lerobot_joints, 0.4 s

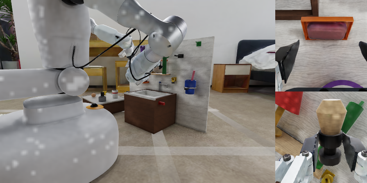R joints -17 48 -60 102 17 -1 60, 563 -48 444, 94 29 18, 15 -82 55, 30. L joints -38 -46 87 -101 40 -11 54, 587 181 355, 53 3 -85, -7 100 -1, 81. Camera -212 -768 448, 62 76 -18, 77 -63 0
{"right_j1.pos": -16.6, "right_j2.pos": 47.6, "right_j3.pos": -59.9, "right_j4.pos": 102.5, "right_j5.pos": 17.3, "right_j6.pos": -1.0, "right_j7.pos": 60.1, "right_grip.pos": 31, "left_j1.pos": -38.3, "left_j2.pos": -46.0, "left_j3.pos": 86.7, "left_j4.pos": -101.3, "left_j5.pos": 40.0, "left_j6.pos": -10.8, "left_j7.pos": 54.4, "left_grip.pos": 85}

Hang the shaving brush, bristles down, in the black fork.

{"right_j1.pos": -13.3, "right_j2.pos": 45.0, "right_j3.pos": -63.9, "right_j4.pos": 99.0, "right_j5.pos": 6.1, "right_j6.pos": -7.0, "right_j7.pos": 59.8, "right_grip.pos": 14, "left_j1.pos": -38.3, "left_j2.pos": -46.0, "left_j3.pos": 86.7, "left_j4.pos": -101.3, "left_j5.pos": 40.0, "left_j6.pos": -10.8, "left_j7.pos": 54.4, "left_grip.pos": 85}
